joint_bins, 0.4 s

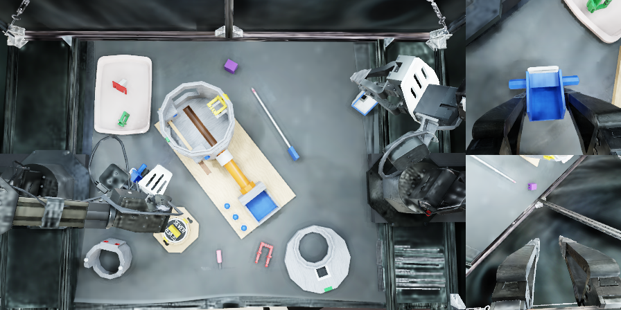R joints -37 -38 23 3 60 -103, 179 -220 350, 39 57 -72, 26 68 68, 24. L joints -9 10 31 16 79 -160, 16 232 55, 35 44 -82, 80 -61 1, 40. Camera 7 6 846, 10 -2 -99, 0 -100 2

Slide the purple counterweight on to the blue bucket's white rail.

128 128 128 128 128 128 103 133 136 128 124 121 123 0
